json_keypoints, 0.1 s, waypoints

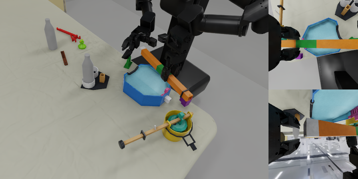R 357 4 183, 93 35 -10, 11 -1 99, 47. L 288 302 185, 1 9 -100, -99 17 0, 33. Camera 989 687 865, -52 -46 -72, -75 65 13
{"right": {"points": [245.4, -38.7, 194.9, 353.5, 4.0, 149.9, 360.7, 3.3, 216.9]}, "left": {"points": [286.7, 291.3, 304.3, 262.3, 306.3, 184.9, 314.3, 297.2, 184.8]}}

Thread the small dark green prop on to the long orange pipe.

{"right": {"points": [246.1, -39.7, 195.3, 353.9, 3.5, 149.7, 361.0, 3.4, 217.7]}, "left": {"points": [286.7, 291.6, 304.0, 276.7, 303.3, 184.6, 296.5, 300.1, 184.3]}}
